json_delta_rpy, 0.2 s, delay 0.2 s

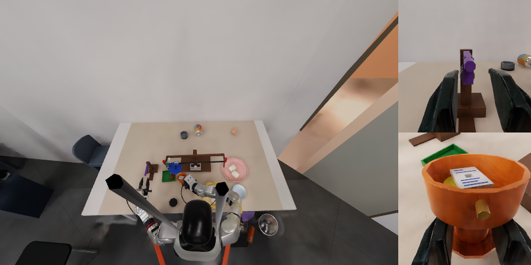R 313 114 65, 52 71 -48, 81 -59 0, 32. L 290 359 128, 96 1 28, 1 -100 1, 29. Camera -71 -6 1077, 63 2 -78, 3 -100 0

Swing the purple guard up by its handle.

{"right": {"grip": 0.00}, "left": {"position": {"x": 0.4, "y": 2.6, "z": -1.2}, "rotation": {"roll": -0.1, "pitch": -0.6, "yaw": 0.8}, "grip": 0.34}}
